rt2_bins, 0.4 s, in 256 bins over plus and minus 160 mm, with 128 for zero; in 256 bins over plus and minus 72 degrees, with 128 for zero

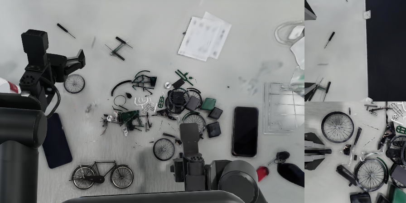R 144 -122 15, 18 1 -98, 7 -100 0, 15. L 463 223 124, 81 -12 -58, -14 -99 1, 107. Camera 153 4 854, 21 -4 -98, -1 -100 4

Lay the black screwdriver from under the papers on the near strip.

0 128 128 132 128 128 128 255 128 128 128 128 128 128 0
